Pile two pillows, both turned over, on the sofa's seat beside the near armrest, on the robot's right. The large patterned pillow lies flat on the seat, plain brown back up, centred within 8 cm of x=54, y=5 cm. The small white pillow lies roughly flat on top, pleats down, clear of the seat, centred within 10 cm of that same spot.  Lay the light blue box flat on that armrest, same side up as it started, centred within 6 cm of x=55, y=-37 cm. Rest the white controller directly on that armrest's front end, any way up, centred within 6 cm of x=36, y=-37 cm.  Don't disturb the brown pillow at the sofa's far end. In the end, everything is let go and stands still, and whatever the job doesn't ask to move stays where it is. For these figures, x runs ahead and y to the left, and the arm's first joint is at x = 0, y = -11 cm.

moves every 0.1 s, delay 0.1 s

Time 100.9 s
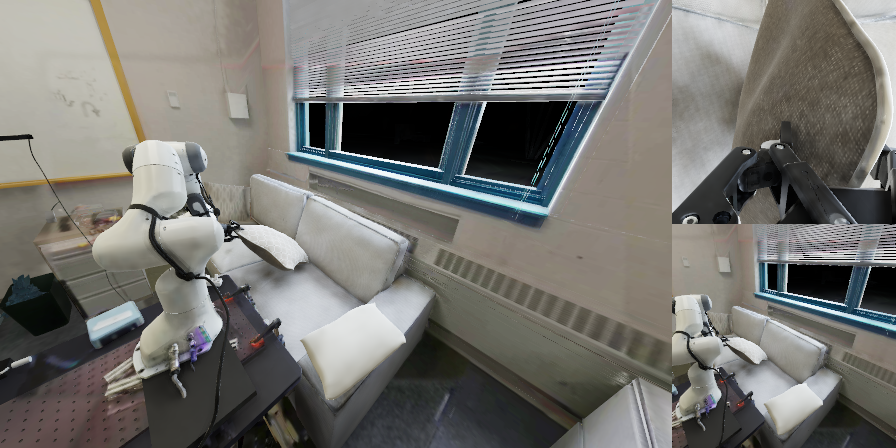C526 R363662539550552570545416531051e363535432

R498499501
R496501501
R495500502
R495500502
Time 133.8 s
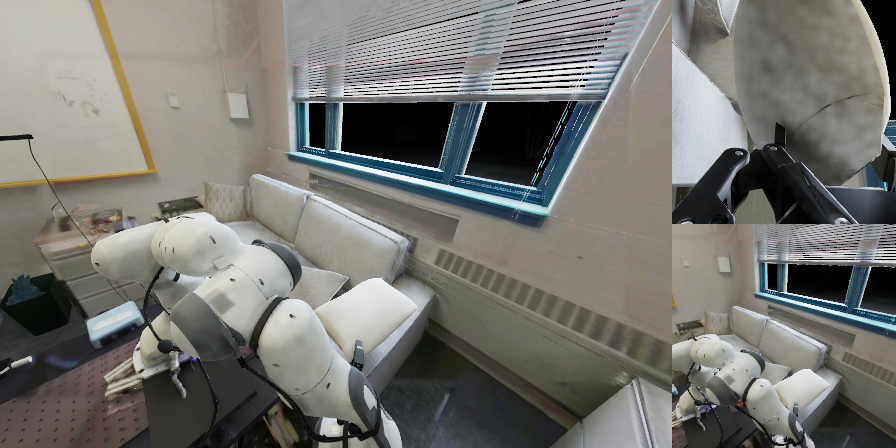C526 R525675371515502599512401501059e462568323

R482460564499477505490
R460471571499476504490
R444481574499477503490
R434487573499478502490
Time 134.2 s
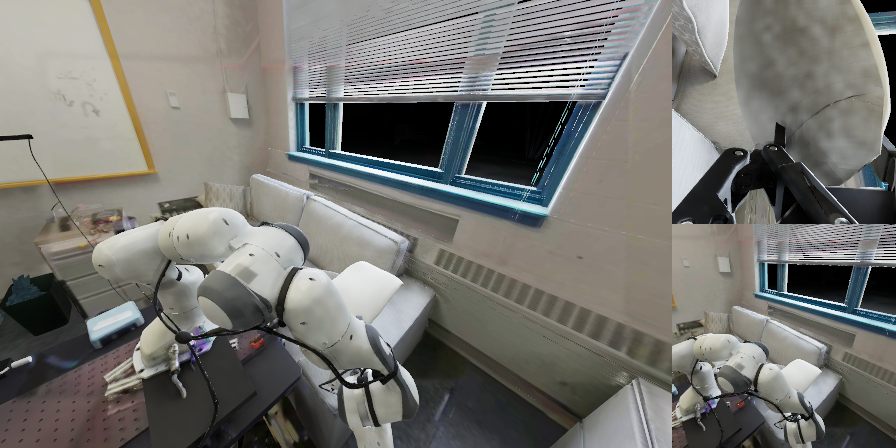C526 R523666390493503600513401503059e467563332

R430490570499479500490
R430492569498480499490
R432492568497480498490
R432491568497480497490
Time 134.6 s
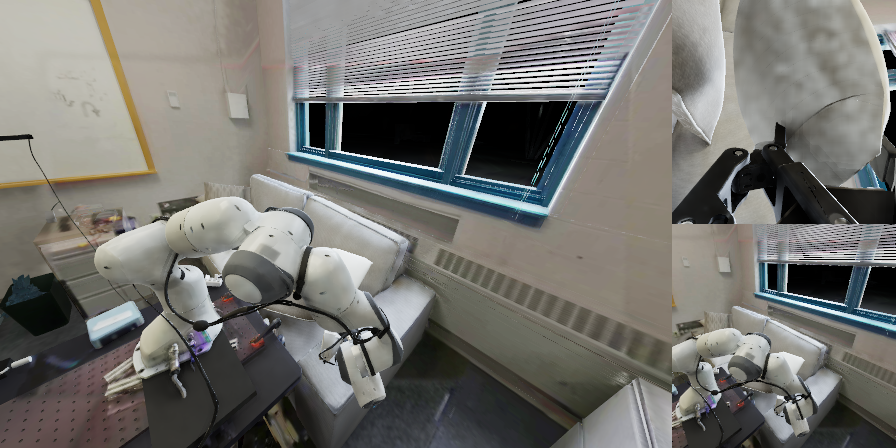C526 R503665415470501595513401505059e471558344

R432491568497479496490
R434497565498480496490
R437504561499480495490
R453522542501485495490
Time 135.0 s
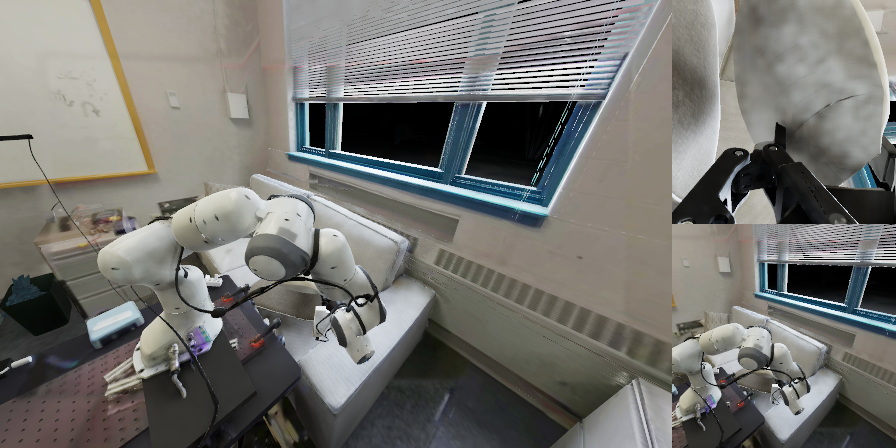C526 R488665435454502589510401507059e473556354

R468538524504490495490
R484551507506495496490
R495558497507499497490
R501554494506500498490
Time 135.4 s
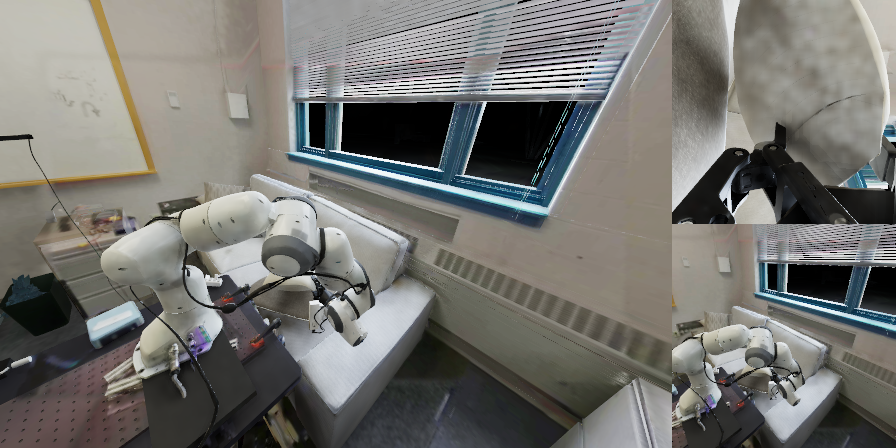C526 R478673445444502583504400506059e475563362

R503547495504500499490
R503528497504500500490
R503512498503499500490
R503507498
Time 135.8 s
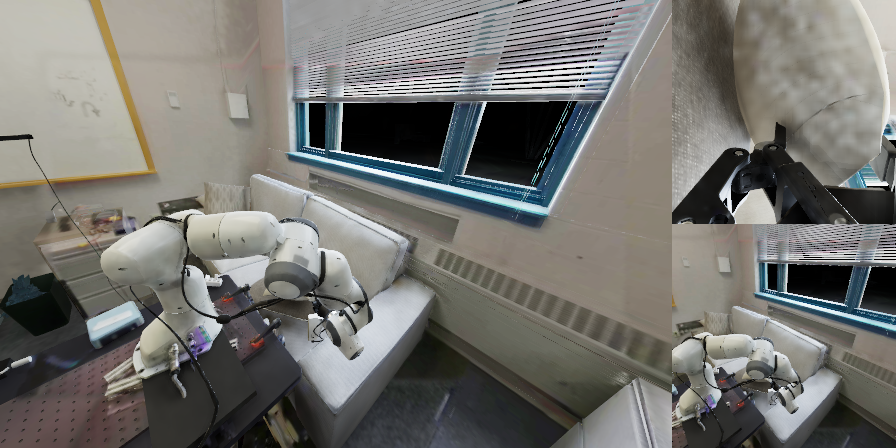C526 R477686444445499583504400501059e476576361

R503504498
R502504498
R500503498
R499503499
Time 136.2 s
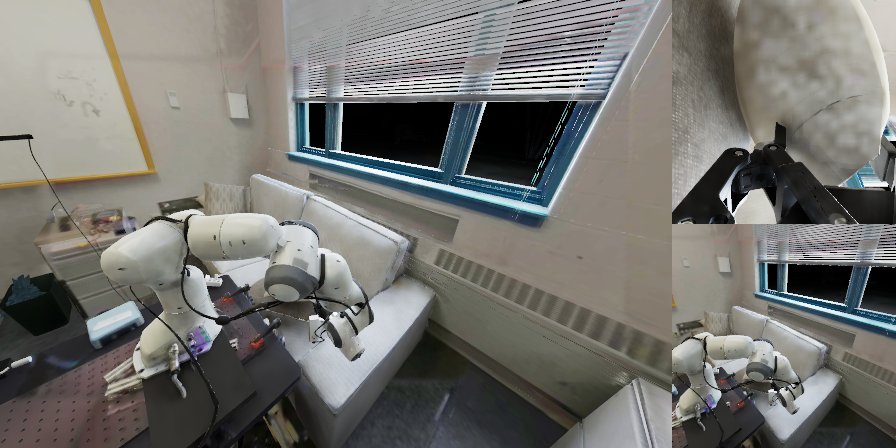C526 R478687444444499583503400501059e476578361

R499503499
R499503499
R499503499
R499502499
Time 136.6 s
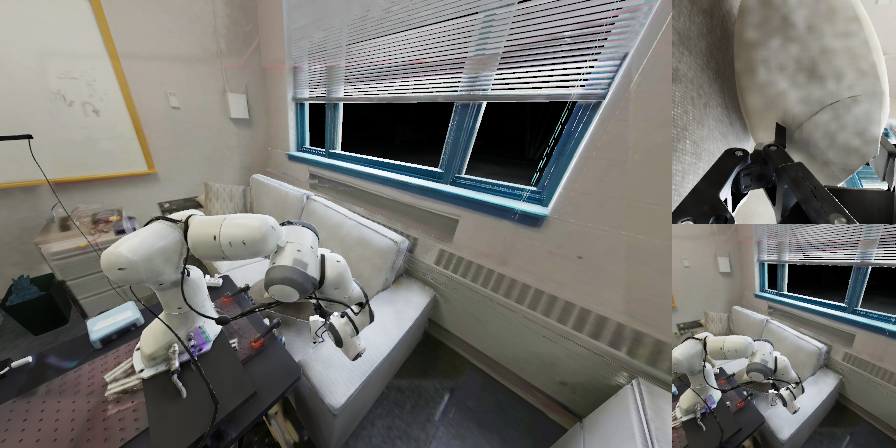C526 R478687443444499583502400501058e476578361

R499502500
hold
hold
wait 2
R500500501499500500529
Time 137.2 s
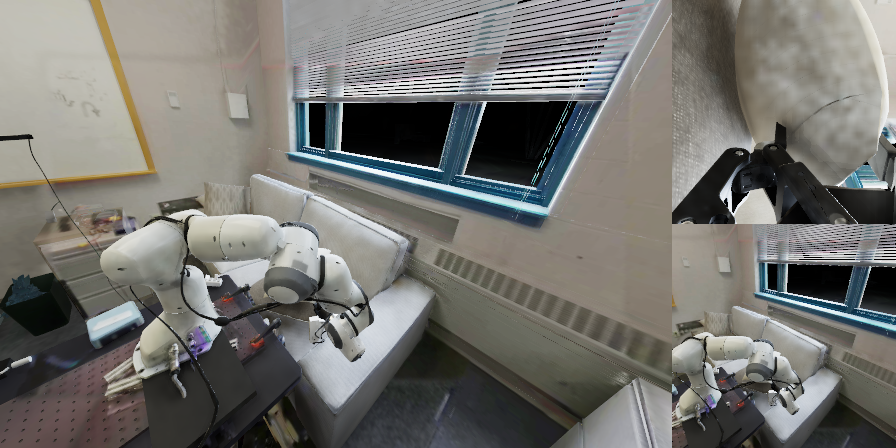C526 R478687443444499583503400500058e476579361

R500500501499500500529
R500500501499500500529
R500500500500500500521
R500499500500500500512
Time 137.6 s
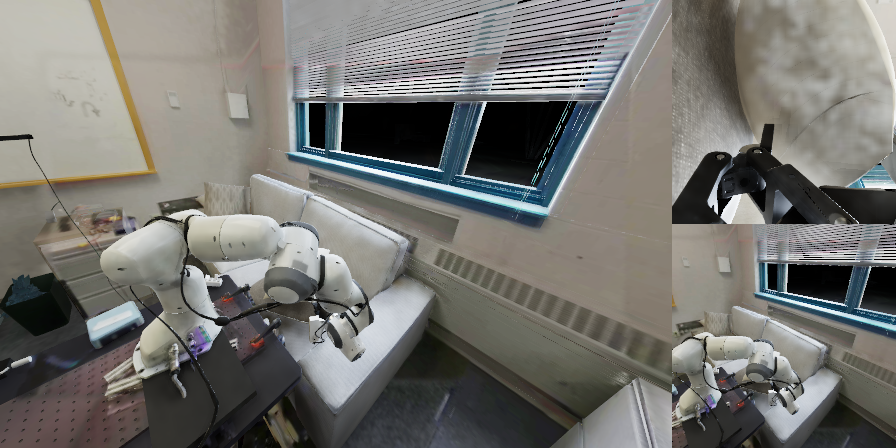C526 R478688443444499583503400501080e476579361

hold
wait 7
R504499493
R508499486
R515498473
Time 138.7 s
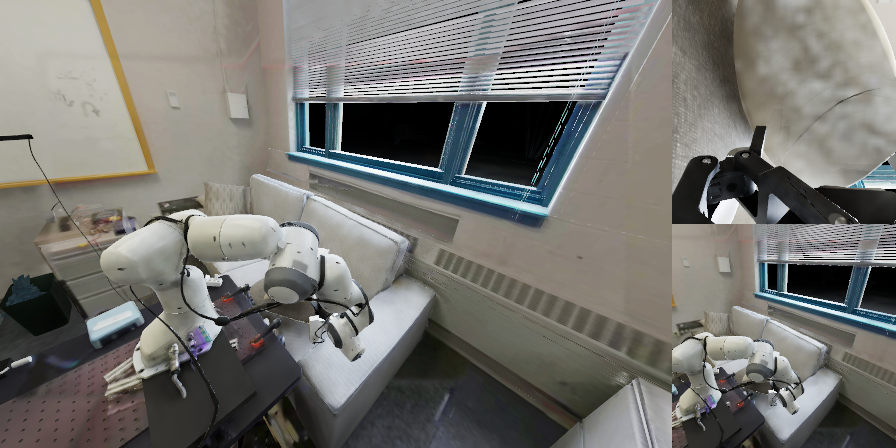C526 R478688443444500583503400501087e476579361

R521496462
R525494455
R527494452
R524495459
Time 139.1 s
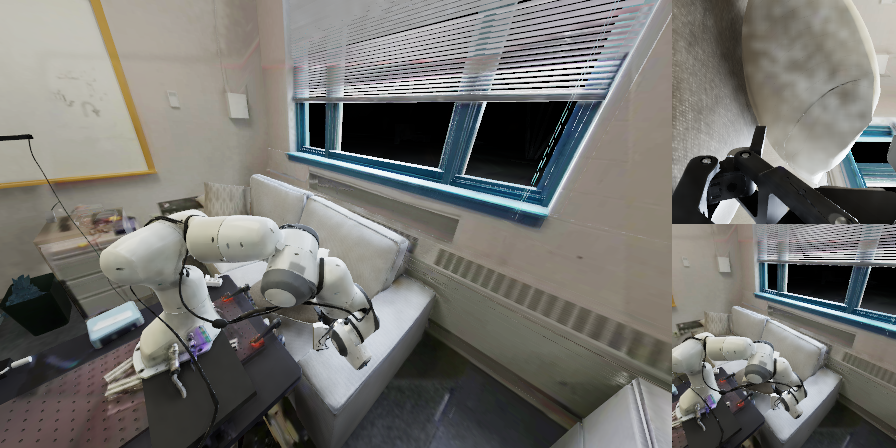C526 R484687432444501583502400502087e475579357

R519496466
R511498480
R504500491
R500501497
